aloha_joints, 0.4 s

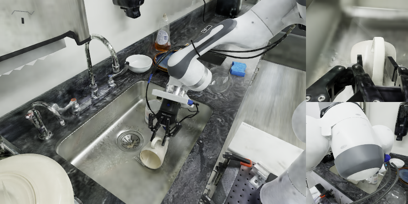R joints -68 50 50 -128 10 130 51, 435 53 -45, -20 79 -58, 98 20 -6, 42. Camera 194 451 545, 43 -62 -65, -80 -60 5
[-1.191, 0.881, 0.877, -2.237, 0.171, 2.266, 0.898, 0.47]

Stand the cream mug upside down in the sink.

[-1.204, 0.874, 0.882, -2.232, 0.207, 2.259, 0.855, 0.02]
